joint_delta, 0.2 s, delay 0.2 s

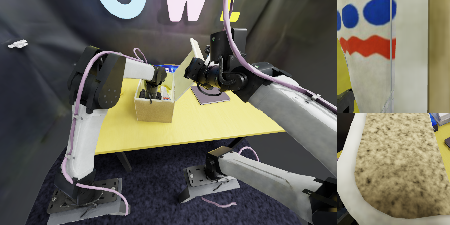R joints 16 49 52 -32 10 35, 295 -177 311, 88 6 -47, -17 -88 -44, 55. L joints -35 128 98 -50 -13 -22, 401 -6 51, 25 9 -96, -19 -97 -14, 67. Camera -98 7 549, 64 -17 -75, -17 -98 8

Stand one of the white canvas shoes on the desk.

R500500500500500500501 L500501499500500501495
